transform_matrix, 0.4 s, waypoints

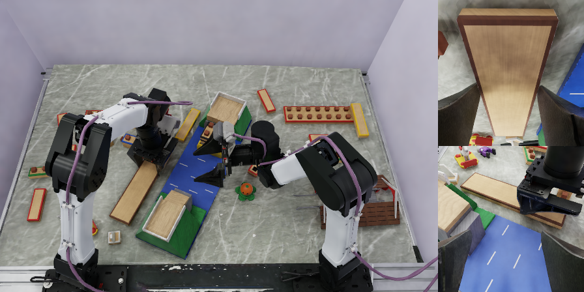R 279 32 114, -3 100 -8, 100 3 0, 78. L 328 173 18, 1 -3 -100, -41 -91 3, 64. Camera -189 9 974, 52 -4 -85, -2 -100 3
right matrix: 0.000 0.999 -0.034 0.279 0.084 0.034 0.996 0.032 0.996 -0.003 -0.084 0.114; gripper: 0.078
left matrix: 0.910 -0.414 0.006 0.328 -0.413 -0.910 -0.033 0.173 0.019 0.027 -0.999 0.018; gripper: 0.064

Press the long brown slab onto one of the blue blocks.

right matrix: -0.003 1.000 -0.030 0.279 0.087 0.030 0.996 0.032 0.996 0.001 -0.087 0.115
left matrix: 0.911 -0.413 0.000 0.328 -0.413 -0.910 -0.026 0.173 0.011 0.024 -1.000 0.048; gripper: 0.023
